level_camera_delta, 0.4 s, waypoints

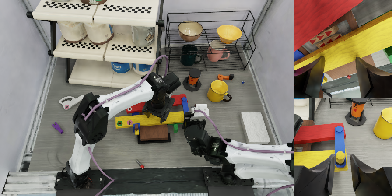R 174 816 428, -1 17 98, 100 -1 1, 28. L 29 850 435, 8 98 17, 90 0 -44, 57. Camera 953, -1 85 53, 100 1 0

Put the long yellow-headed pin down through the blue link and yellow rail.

R494496501500498502499 L503508498498500500499
